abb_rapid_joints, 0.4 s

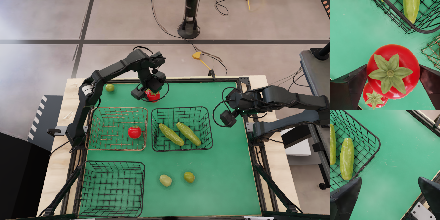R joints -4 59 67 -79 19 41, 69 -273 223, 35 30 -89, 66 -75 1, 79. L joints 34 127 121 -83 18 79, 200 73 140, -25 -20 -95, -70 71 3, 67. Camera -309 12 1033, 43 0 -90, -2 -100 -1
T_ROB_R: MoveAbsJ [-4.3,58.7,67.0,-79.1,19.1,41.0], vmax, fine, tool0;
T_ROB_R: g_MoveTo 78.7;
T_ROB_L: MoveAbsJ [34.3,127.2,120.9,-83.4,17.9,79.4], vmax, fine, tool0;
T_ROB_L: g_MoveTo 67.4;

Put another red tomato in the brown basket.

T_ROB_R: g_MoveTo 79.8;
T_ROB_L: MoveAbsJ [34.0,124.9,118.6,-83.6,17.1,79.1], vmax, fine, tool0;
T_ROB_L: g_MoveTo 47.9;
